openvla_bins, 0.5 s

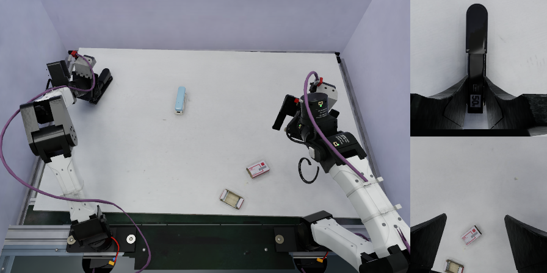R 257 -40 864, 7 -42 91, 95 30 7, 94. L -419 -177 1151, 25 -37 89, 95 27 -15, 24. Camera 948, 1 -49 -87

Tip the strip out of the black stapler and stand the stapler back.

128 128 128 128 128 128 255 139 109 74 135 121 122 0
